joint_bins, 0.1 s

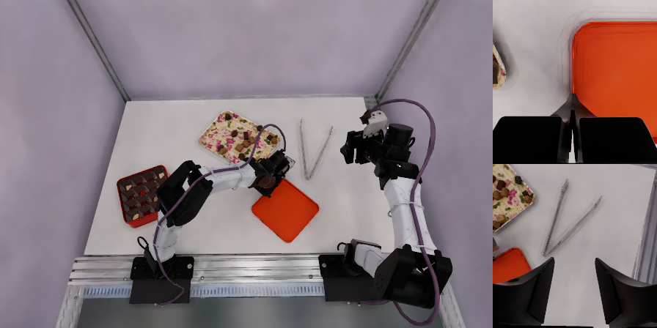R joints -13 63 52 -23 -23 -14, 330 -314 219, 83 23 -51, 26 -97 0, 61. L joints -54 118 80 -27 -5 -8, 271 -46 22, 31 -28 -91, -70 -72 -2, 2. Camera -158 17 966, 50 1 -87, -1 -100 -2

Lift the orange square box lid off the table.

128 128 128 128 128 128 159 128 119 125 129 127 128 0
